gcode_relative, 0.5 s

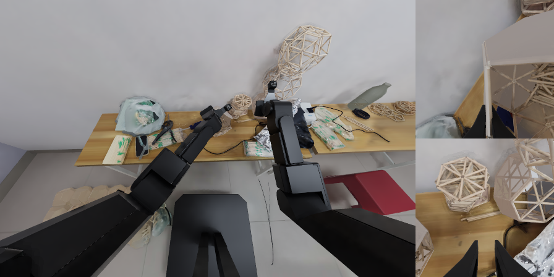R 634 -235 236, 72 -5 -69, -6 -100 1, 16. L 648 12 179, 82 5 -58, -46 -54 -70, 3. Base. Camera 217 24 659, 50 0 -87, 0 -100 0

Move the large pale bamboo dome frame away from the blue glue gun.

T1 G91 G1 X0.0 Y0.0 Z0.0 A0.0 B0.0 C0.0 S16.8
T2 G91 G1 X-0.1 Y5.3 Z-18.9 A0.2 B0.4 C0.2 S0.0
